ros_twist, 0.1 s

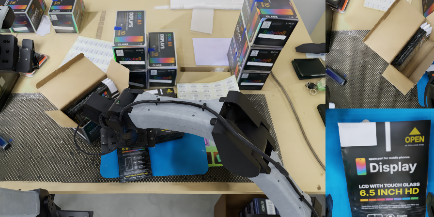R 224 124 38, 20 7 -98, 15 -99 -4, 97. L 273 358 313, 48 2 -88, 2 -100 -1, 98. Camera -129 24 731, 57 0 -82, 2 -100 1

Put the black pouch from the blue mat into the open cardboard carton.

right_twist: {linear: {x: 0.002, y: 0.004, z: 0.000}, angular: {x: 0.00, y: 0.00, z: 0.00}}
right_gripper: {position: 0.098}
left_twist: {linear: {x: 0.000, y: 0.000, z: 0.000}, angular: {x: 0.00, y: 0.00, z: 0.00}}
left_gripper: {position: 0.098}
